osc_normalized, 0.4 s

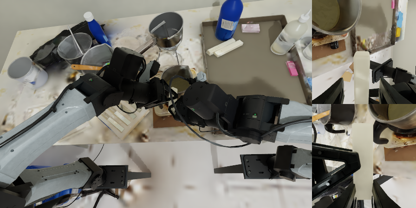R 177 8 235, 42 60 -68, -10 -72 -69, 22. L 216 22 240, 9 -71 -70, -9 -71 70, 46. Camera -8 8 727, 39 10 -92, -5 -99 -14

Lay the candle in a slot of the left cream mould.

[0.000, 0.000, 0.000, 0.000, 0.000, 0.000, 0.83, 0.002, -0.002, -0.001, 0.001, -0.002, 0.008, 0.89]
